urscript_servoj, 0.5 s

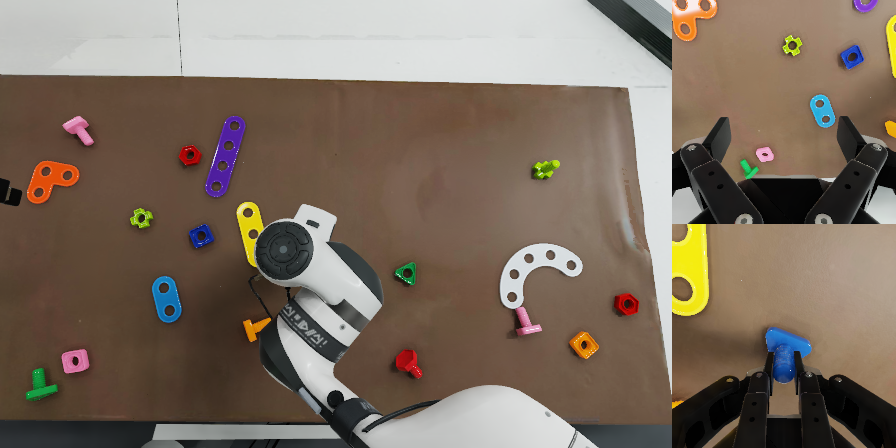R joints 31 30 14 -95 -8 123 25, 483 55 40, -1 -2 -100, 40 -92 1, 21. L joints -2 0 3 -92 1 92 10, 559 459 337, 0 2 -100, -10 -99 -2, 88. Camera 459 14 760, 15 -2 -99, 0 -100 2
servoj([0.5413, 0.5231, 0.2384, -1.6605, -0.1465, 2.1430, 0.4430]) # right
rq_move(194) # right
servoj([-0.0384, 0.0066, 0.0511, -1.5974, 0.0163, 1.6131, 0.1663]) # left
rq_move(0) # left

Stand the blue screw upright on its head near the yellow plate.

servoj([0.5504, 0.5126, 0.2361, -1.6762, -0.1429, 2.1658, 0.4463]) # right
rq_move(255) # right
